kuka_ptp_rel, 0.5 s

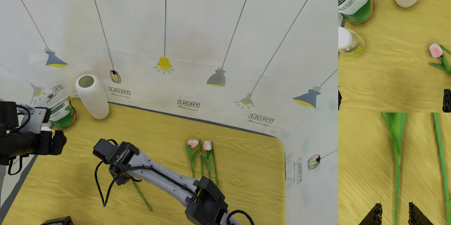R joints 64 137 127 -73 1 23, 217 134 79, 6 10 -99, 65 -76 -3, 27. L joints 15 69 82 -76 7 12, 257 359 270, 46 0 -89, 1 -100 1, 94. Camera 25 -14 895, 50 1 -87, 7 -100 2

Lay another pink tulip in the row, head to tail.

R: PTP_REL {A1 -0.01, A2 6.72, A3 2.65, A4 0.05, A5 0.03, A6 0.30}
R: GRIP(27.8)
